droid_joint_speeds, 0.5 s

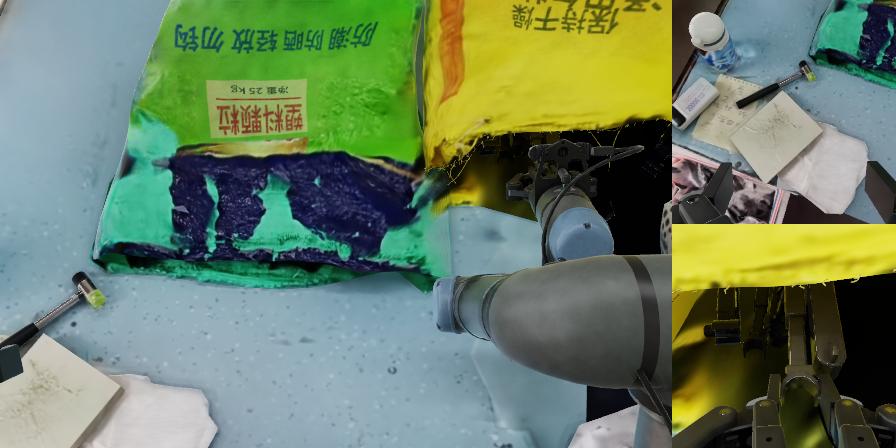R joints -104 -125 -117 24 85 -5, 638 -532 95, 74 -27 -62, -27 -96 10, 28. L joints -46 -53 -111 -84 69 41, 378 267 435, 50 0 -86, -2 -100 -1, 87. Camera -9 -7 1196, 50 -14 -85, -27 -96 0

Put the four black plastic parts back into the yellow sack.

[-0.17, -0.20, 0.42, -0.24, 0.38, -0.30, 1.00, 0.00, 0.00, 0.00, 0.00, 0.00, 0.00, 0.00]
